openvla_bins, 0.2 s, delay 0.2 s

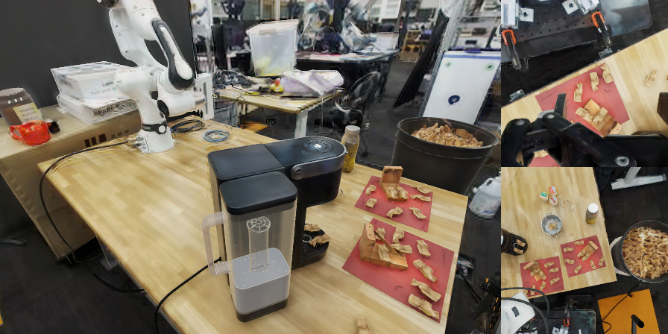R 449 -46 399, 2 98 22, -90 11 -41, 88. Camera 542, -2 -87 -50

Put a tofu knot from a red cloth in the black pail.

126 150 147 133 132 129 140
